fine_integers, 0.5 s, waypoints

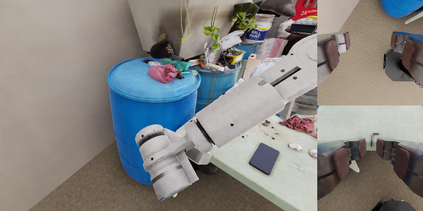R 510 -198 17, 49 -49 -72, -71 -71 0, 34. L 267 511 272, 30 -2 -96, 0 -100 2, 102. Base. Camera 56 -1 578, 83 0 -56, 0 -100 0
51021,-19791,1720,24739,-10225,10005,3372,26673,51072,27155,30903,75,4665,10200,0,0,0

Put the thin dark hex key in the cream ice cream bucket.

51238,-19931,1256,24713,-10296,9949,3682,26668,51087,27161,30897,82,4685,10200,12,-16,0
